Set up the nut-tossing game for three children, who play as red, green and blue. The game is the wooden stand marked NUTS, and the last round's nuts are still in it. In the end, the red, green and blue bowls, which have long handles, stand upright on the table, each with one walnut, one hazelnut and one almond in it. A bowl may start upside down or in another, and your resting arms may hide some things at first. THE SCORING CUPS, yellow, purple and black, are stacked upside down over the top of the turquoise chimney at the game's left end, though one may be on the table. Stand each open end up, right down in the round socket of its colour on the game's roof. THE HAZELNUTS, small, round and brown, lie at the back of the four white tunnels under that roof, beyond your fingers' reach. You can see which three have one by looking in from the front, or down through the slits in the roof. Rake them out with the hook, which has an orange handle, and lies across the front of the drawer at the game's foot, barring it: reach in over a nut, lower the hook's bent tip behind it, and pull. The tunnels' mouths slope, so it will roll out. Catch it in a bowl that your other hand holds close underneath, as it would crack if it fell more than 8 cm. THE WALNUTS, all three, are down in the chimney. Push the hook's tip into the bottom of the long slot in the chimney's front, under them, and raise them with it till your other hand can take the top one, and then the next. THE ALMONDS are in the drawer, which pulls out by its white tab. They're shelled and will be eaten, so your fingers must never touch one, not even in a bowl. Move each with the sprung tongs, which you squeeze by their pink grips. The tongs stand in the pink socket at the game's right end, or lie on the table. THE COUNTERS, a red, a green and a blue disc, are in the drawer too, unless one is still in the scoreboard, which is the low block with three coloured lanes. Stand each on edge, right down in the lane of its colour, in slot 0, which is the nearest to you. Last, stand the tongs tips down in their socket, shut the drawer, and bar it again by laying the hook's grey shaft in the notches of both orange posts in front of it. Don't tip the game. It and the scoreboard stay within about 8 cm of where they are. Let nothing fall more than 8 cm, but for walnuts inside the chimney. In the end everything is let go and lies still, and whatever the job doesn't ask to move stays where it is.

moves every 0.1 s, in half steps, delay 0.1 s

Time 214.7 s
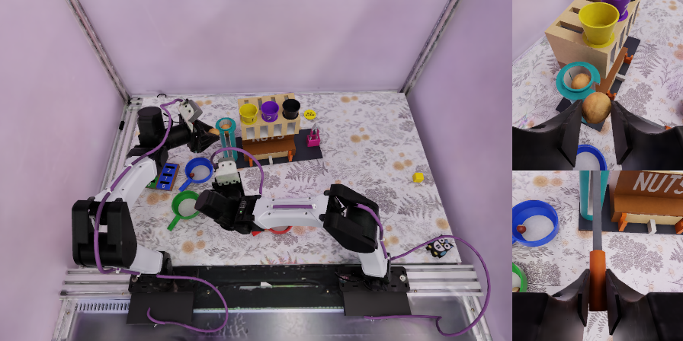C560 R478712361490535593598490515018 L465687389582523553554503416031

L461574417485516524490
L461580415484516527490
L458586413482516527490
L460586411482516527490
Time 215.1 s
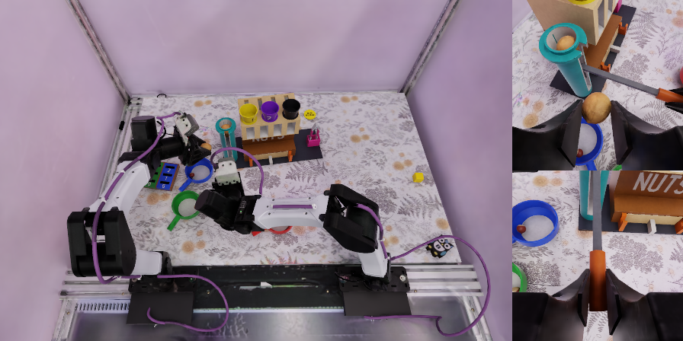C560 R478712361490535593598490515018 L459696381581536547549505413031

L460588411482516527490
L461588409482518527490
L463582416484516527490
L462586419484516529490
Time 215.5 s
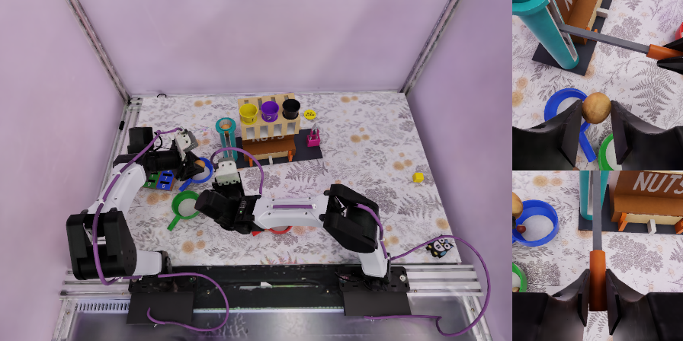C560 R478712361490535593598490515018 L454706372579548539542505409031

L462586421484514527490
L463584425484514527490
L470568437484510520490
L476562446485510516490
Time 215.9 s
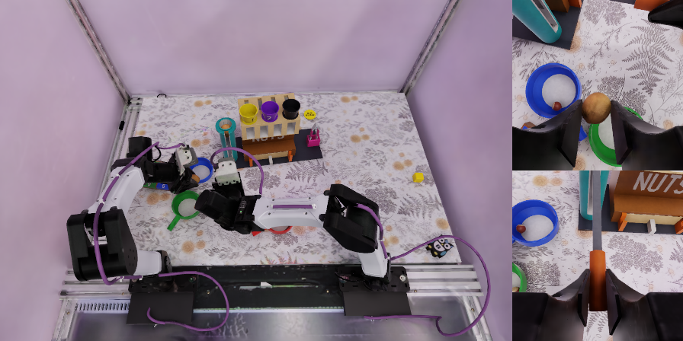C560 R478712361490535593598490515018 L450714365574558533536507407031

L482558451484508512490
L484558452484506510490
L486552452483504508490
L488544458485502508490
